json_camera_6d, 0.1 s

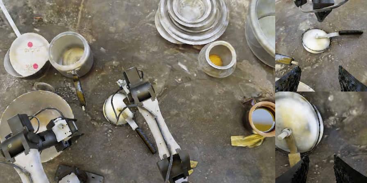R -8 44 1017, -10 17 98, 79 -58 18, 38. L -219 133 871, 68 -21 71, 48 86 -20, 58. Camera 1095, 0 -23 -97
{"right": {"position": [-0.008, 0.044, 1.017], "rotation": [-0.604, -0.794, 0.071, 0.790, -0.585, 0.182], "gripper": 0.038}, "left": {"position": [-0.219, 0.133, 0.871], "rotation": [0.561, -0.474, -0.679, 0.477, 0.855, -0.203], "gripper": 0.058}}

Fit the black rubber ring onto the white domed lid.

{"right": {"position": [0.012, 0.055, 0.968], "rotation": [-0.610, -0.791, 0.043, 0.784, -0.595, 0.177], "gripper": 0.045}, "left": {"position": [-0.219, 0.132, 0.871], "rotation": [0.561, -0.473, -0.679, 0.477, 0.855, -0.202], "gripper": 0.058}}
